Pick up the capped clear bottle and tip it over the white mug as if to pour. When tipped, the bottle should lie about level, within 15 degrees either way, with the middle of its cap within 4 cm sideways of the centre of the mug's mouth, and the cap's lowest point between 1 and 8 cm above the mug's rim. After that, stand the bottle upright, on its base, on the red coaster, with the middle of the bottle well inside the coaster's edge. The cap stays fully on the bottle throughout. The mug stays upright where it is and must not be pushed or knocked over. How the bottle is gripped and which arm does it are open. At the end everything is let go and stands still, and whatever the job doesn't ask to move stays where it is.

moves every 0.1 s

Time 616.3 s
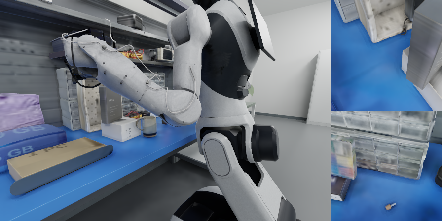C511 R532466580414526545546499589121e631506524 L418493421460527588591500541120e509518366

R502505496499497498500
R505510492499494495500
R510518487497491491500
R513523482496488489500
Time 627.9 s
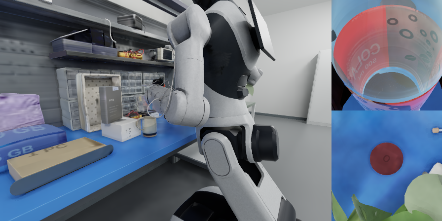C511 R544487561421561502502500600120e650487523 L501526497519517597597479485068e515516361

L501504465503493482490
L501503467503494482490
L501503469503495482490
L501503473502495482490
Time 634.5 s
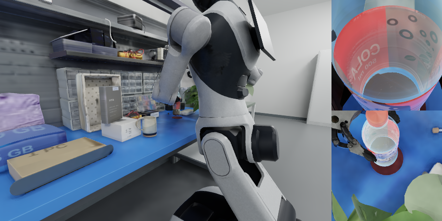C511 R544487561421561502502500600120e650487523 L525535561551528582585498448068e497509431

L501505502e492495504
L500506501
L500507500
L499506501
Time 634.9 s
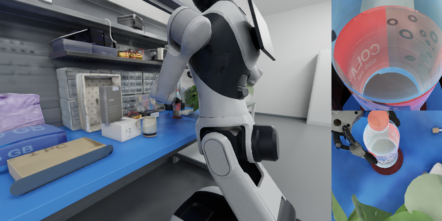C511 R544487561421561502502500600120e650487523 L525537561551528581585499447068e495508432

L500505502
L500504501
L501502501
L500501501
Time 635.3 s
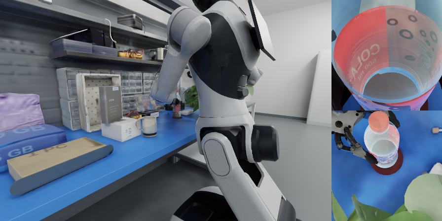C511 R544487561421561502502500600120e650487523 L525539561551528581585499447068e495508432

L501500501e495497502
L501500501e495497502
hold
hold
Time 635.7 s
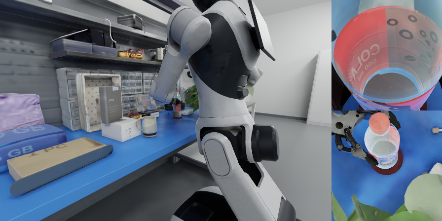C511 R544487561421561502502500600120e650487523 L526539561551528581585499447068e494507432

hold
hold
L499500501500500501528
L499500501500500501528
L500500500500500500525
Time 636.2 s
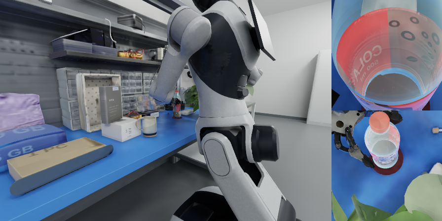C511 R544487561421561502502500600120e650487523 L525539562551528581585499447092e494507432

L501501499500501500507
hold
hold
hold
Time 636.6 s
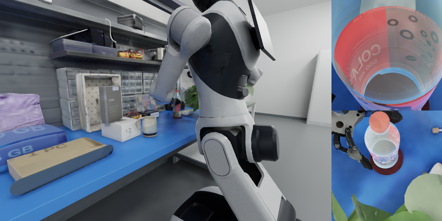C511 R544487561421561502502500600120e650487523 L525539561551528581585499447095e494507432

L495493492500500500509
L490486484500500500509
L482478472500500499506
L478472465
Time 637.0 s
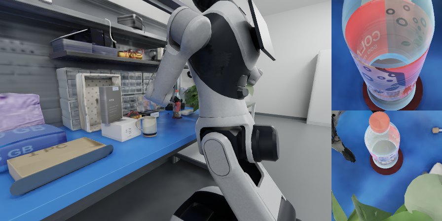C511 R544487561421561502502500600120e650487523 L520533553552529581584499447103e490510424

L476470463501499500516
L477470463501500500516
L487482478501500500511
L494494493
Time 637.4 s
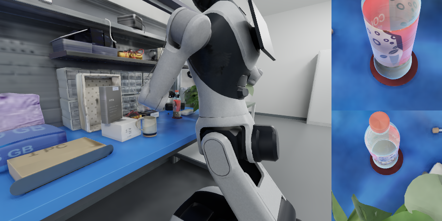C511 R544487561421561502502500600120e650487523 L513524543551528581585499447119e485513413

hold
hold
hold
hold
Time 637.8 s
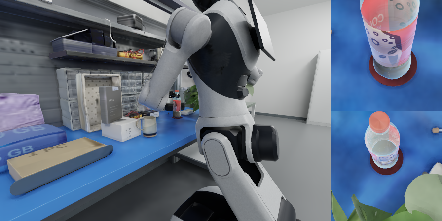C511 R544487561421561502502500600120e650487523 L513524542551528581585499447119e485513413

hold
hold
hold
hold
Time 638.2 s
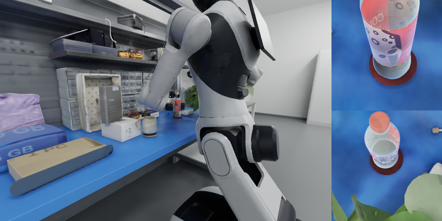C511 R544487561421561502502500600120e650487523 L513524542551528581585499447119e485513413

hold
hold
hold
hold
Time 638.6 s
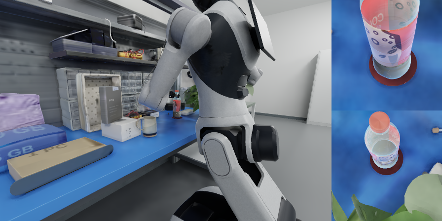C511 R544487561421561502502500600120e650487523 L513524542551528581585499447119e485513413

done
